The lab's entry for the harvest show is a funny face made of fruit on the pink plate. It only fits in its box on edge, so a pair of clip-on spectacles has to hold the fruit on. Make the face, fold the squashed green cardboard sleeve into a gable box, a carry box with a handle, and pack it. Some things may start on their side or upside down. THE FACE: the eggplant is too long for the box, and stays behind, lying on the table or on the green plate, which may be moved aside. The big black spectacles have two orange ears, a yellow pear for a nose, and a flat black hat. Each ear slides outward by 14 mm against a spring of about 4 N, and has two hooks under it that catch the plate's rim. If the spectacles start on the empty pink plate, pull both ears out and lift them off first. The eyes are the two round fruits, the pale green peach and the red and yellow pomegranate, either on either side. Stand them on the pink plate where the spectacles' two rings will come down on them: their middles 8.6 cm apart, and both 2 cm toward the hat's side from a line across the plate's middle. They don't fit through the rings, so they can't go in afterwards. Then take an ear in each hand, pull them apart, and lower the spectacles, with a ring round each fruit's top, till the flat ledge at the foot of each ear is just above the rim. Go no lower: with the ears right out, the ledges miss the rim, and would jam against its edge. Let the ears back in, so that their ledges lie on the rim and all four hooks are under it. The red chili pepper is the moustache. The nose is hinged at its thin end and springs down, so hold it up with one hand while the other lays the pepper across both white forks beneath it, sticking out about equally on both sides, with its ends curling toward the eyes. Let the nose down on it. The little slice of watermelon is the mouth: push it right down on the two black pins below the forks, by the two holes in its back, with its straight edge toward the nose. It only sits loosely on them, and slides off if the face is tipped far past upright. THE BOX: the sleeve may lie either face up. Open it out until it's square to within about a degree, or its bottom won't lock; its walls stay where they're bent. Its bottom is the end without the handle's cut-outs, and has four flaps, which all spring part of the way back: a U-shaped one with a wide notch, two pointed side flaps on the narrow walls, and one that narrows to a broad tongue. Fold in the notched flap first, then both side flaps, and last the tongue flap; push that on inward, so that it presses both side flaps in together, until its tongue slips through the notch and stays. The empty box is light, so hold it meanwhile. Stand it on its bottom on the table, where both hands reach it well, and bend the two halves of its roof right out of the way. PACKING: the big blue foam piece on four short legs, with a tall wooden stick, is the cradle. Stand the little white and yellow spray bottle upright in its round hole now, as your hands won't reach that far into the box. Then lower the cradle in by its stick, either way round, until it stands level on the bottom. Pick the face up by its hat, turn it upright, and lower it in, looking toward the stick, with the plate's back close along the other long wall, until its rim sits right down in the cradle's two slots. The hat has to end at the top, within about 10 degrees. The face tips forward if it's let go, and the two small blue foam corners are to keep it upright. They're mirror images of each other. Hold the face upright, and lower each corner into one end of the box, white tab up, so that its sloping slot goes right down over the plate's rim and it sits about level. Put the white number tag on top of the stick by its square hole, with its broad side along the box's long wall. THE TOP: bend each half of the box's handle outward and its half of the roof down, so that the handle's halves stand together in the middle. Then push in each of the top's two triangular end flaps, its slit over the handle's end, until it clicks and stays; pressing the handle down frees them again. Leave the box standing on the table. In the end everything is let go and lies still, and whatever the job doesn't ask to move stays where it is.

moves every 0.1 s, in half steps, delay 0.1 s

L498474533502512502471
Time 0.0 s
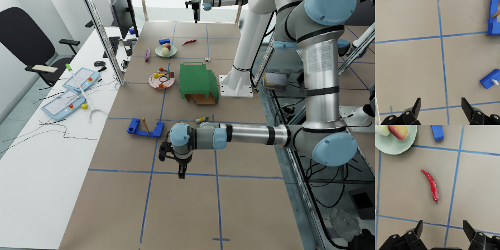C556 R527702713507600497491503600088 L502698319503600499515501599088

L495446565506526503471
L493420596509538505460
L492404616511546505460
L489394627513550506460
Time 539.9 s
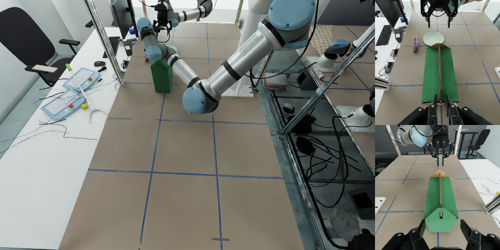C556 R456667571496571429400500506079 L453667506503584554600500494020

L498502454522500497500
L497502452524500499500
L495502452524500499500
L496502458520500499500
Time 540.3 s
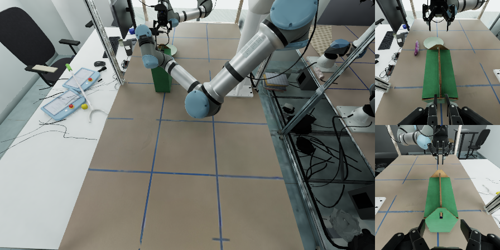C556 R456667571496571429400500506079 L453666501504579561600500493020

L497512466516500498500
L499520476512500498500
L500526482508500499500
L500528486
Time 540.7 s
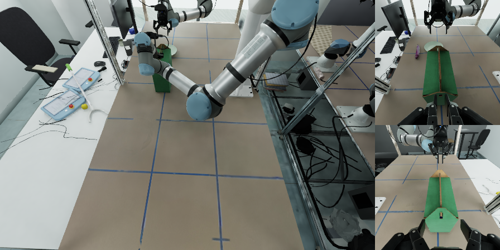C556 R456667571496571429400500506079 L452667497504574567600501493020

L500530488
L501530492
L501528494502500498500
L501526494
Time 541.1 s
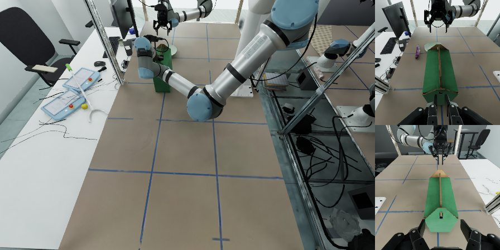C556 R456667571496571429400500506079 L452670496504573568600501493020

L501524494
L501524494502500498500
L501522496
L501520496
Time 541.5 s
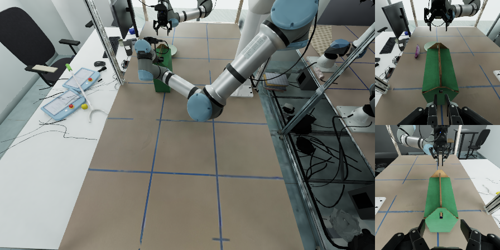C556 R456667571496571429400500506079 L452672495505572569600500493020

L499518496
L499518496502500500500
L499516496
L501516496
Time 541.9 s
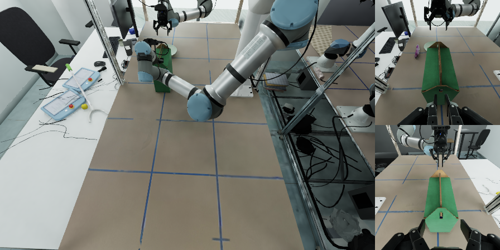C556 R456667571496571429400500506079 L452673495505572569600500493020

L501516496
L501516496
L501514496
L502514498
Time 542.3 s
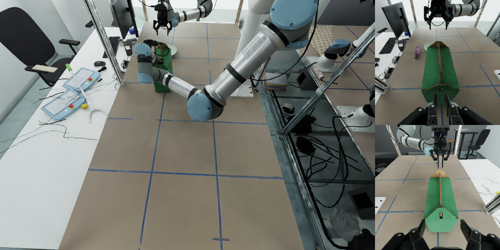C556 R456667571496571429400500506079 L452675495505571570600500493020

L502514498
L502514498502500500500
L501514496
L501514496
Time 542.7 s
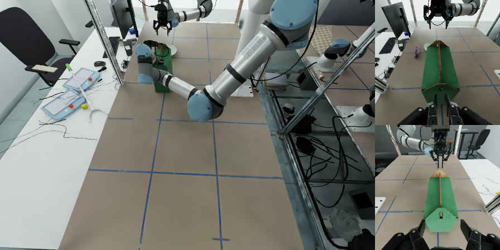C556 R456667571496571429400500506079 L452676495505571570600501493020

L499512496
L500510498
L500510498
L502508500
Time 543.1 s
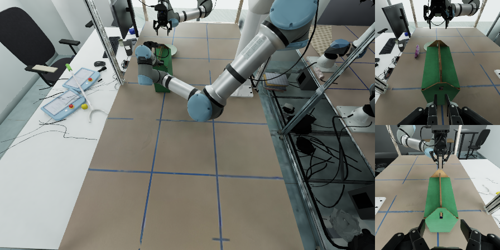C556 R456667571496571429400500506079 L452676494505571571600501493020

L502506500
L502506500
L502506500
L502506500
L502504500
L500504498
hold
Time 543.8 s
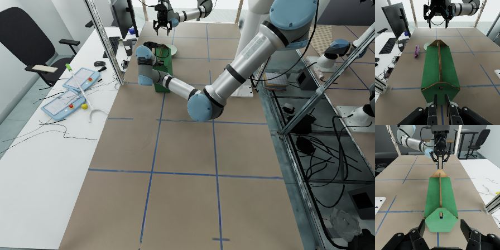C556 R456667571496571429400500506079 L452677495505571571600501493020

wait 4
L501500508
L504500516
L505500524500498500500
L506502531
L507500533
L507498535
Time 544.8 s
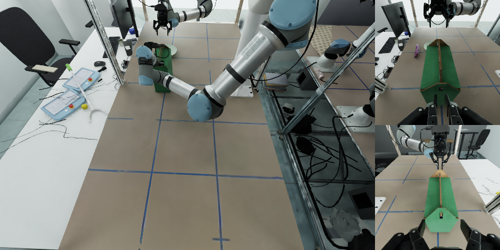C556 R456667571496571429400500506079 L453678496504571570600500494020

L504498532
L504498530
L504498528
L504498526
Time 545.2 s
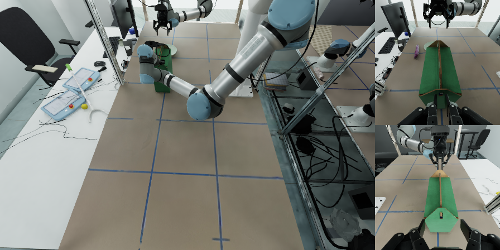C556 R456667571496571429400500506079 L453678499504571570600500494020

L503498520
L500500518
L500500516
L500502516
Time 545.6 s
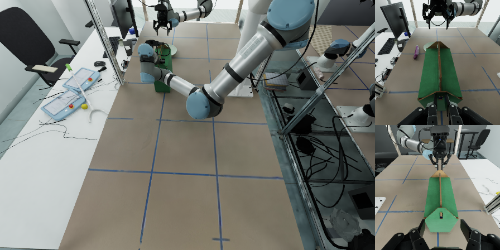C556 R456667571496571429400500506079 L453678502504571570600500494020

L500502516
L500502514
L502502512
L502502512
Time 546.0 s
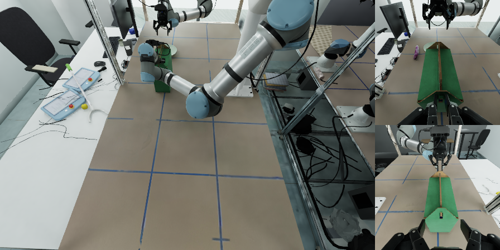C556 R456667571496571429400500506079 L453679503504571570600500494020

L502502512
L502502512
L499502510
L499502510
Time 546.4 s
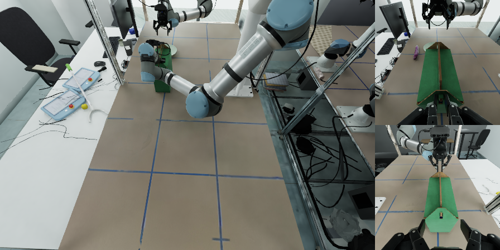C556 R456667571496571429400500506079 L454679504504571570600500494020

L499500508
L499500510
L501500510
L501502510
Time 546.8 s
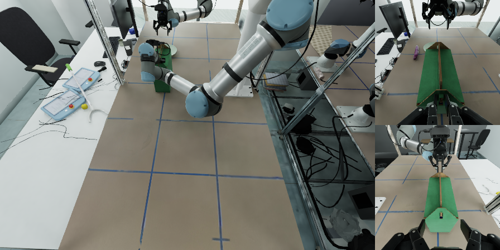C556 R456667571496571429400500506079 L453679505504571570600500494020

L501502510
L501504510
L501504510
L501502508
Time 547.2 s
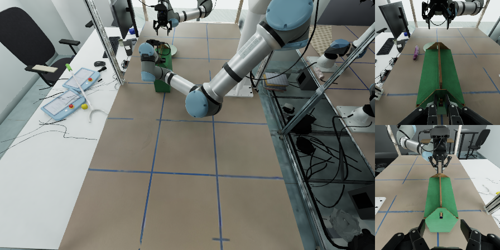C556 R456667571496571429400500506079 L454680506504571570600500494020

L499500506
L499500506
L501498504
L501498504
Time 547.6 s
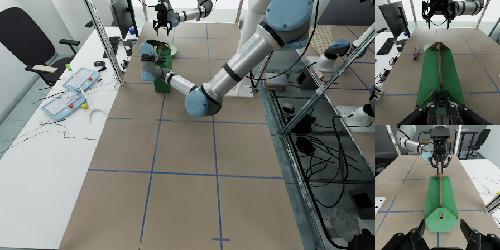C556 R456667571496571429400500506079 L454680506504571570600500494020

L501498504
L501498504
L501498504
L501498504
L501498504
L501498504
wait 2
L499474476500498500518
L497450450500498498518
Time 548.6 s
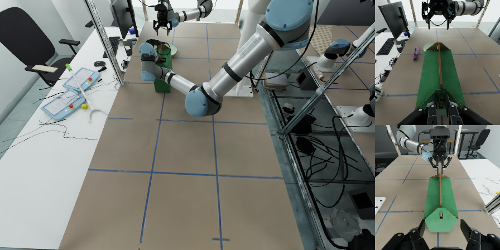C556 R456667571496571429400500506079 L454680507504571570600500494020

L496426426500498498540
L493410406500498498540
L496428424500500500540
L496448444500500500540
